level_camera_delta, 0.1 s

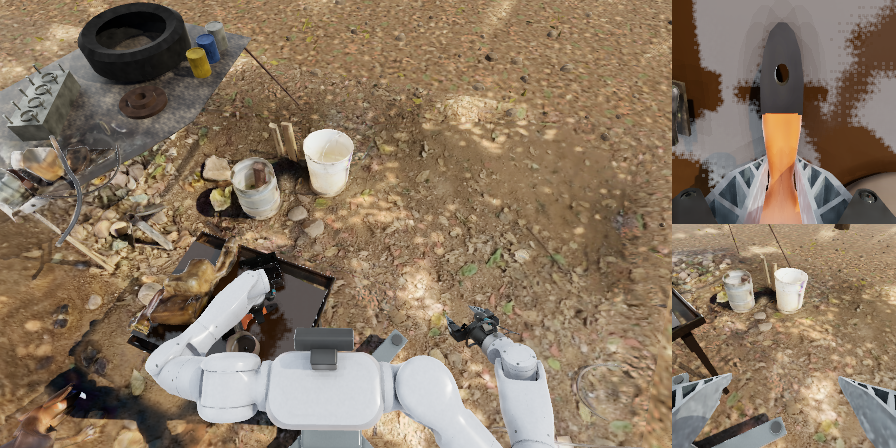R 385 1090 332, -27 60 75, 94 -1 35, 82. L -310 1305 392, -16 99 -7, 44 1 -90, 18. Camera 1336, 0 86 52, 100 0 0

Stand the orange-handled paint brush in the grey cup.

L496459502507499488482
